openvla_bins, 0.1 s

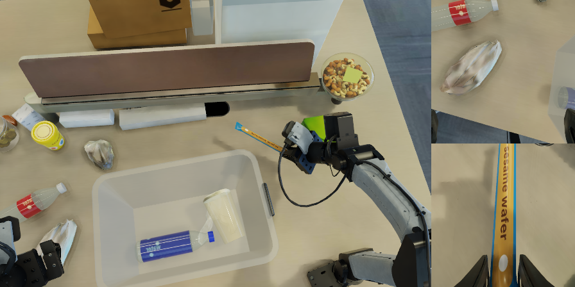R 202 22 895, -60 -2 80, 49 -80 34, 24. L -362 224 610, -17 -4 98, 94 -32 15, 98. Camera 951, 0 -39 -92

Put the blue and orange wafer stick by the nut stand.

138 130 126 127 131 134 48 128 128 128 128 128 128 255
